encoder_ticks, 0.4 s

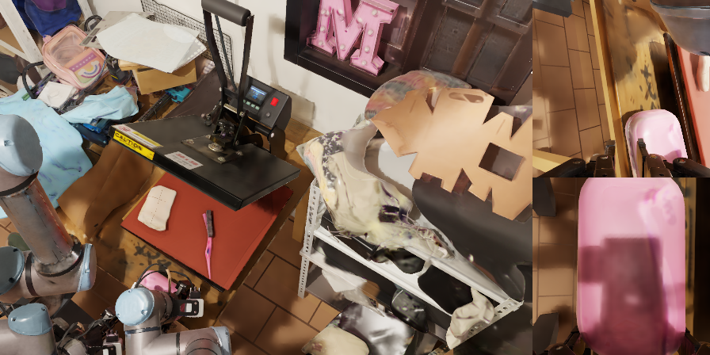R joints 128 -105 159 -159 -102 129, 169 -72 38, 30 -2 -95, 95 -3 30, 86. L joints -53 -101 147 -92 -66 -52, 71 53 69, 75 5 -66, 66 -19 73, 23. Camera -34 -444 1318, 45 26 -85, 50 -87 0
3501,857,3862,243,893,3513,86,1448,894,3720,1003,1302,1455,23

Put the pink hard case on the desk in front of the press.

3502,884,3871,206,892,3515,48,1448,894,3720,1003,1302,1455,23
